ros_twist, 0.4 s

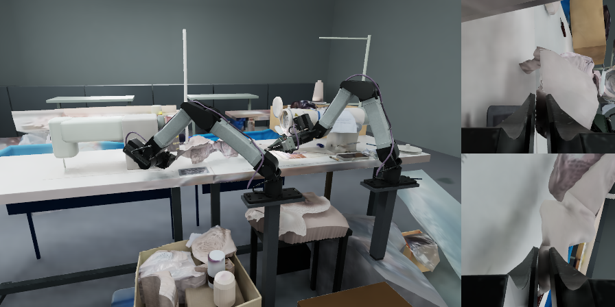R 374 104 76, 26 89 -38, 22 33 92, 9. L 395 565 62, 88 -45 -12, -3 -31 95, 9. Camera -827 626 438, 92 -25 -29, -26 -97 0

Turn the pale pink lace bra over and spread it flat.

right_twist: {linear: {x: 0.014, y: -0.015, z: -0.007}, angular: {x: -0.03, y: -0.04, z: 0.06}}
right_gripper: {position: 0.000}
left_twist: {linear: {x: 0.001, y: 0.000, z: 0.004}, angular: {x: 0.00, y: -0.01, z: 0.00}}
left_gripper: {position: 0.000}
